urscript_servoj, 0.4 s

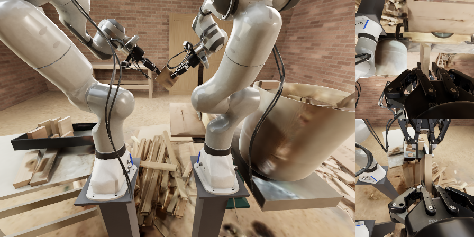R joints -4 -31 2 -148 55 105 67, 368 -49 356, 0 78 -63, 100 0 0, 17. L joints -27 -36 23 -149 -42 116 100, 365 37 378, 0 -78 -63, 100 2 -2, 34. Camera -531 2 533, 89 -8 -45, -8 -100 3
servoj([-0.0756, -0.5429, 0.0409, -2.5908, 0.9607, 1.8241, 1.1760]) # right
rq_move(206) # right
servoj([-0.4797, -0.6313, 0.4075, -2.5988, -0.7305, 2.0236, 1.7533]) # left
rq_move(157) # left

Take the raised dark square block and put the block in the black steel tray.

rq_move(255) # right
servoj([-0.5119, -0.6035, 0.3868, -2.6216, -0.7755, 2.0873, 1.7676]) # left
rq_move(167) # left
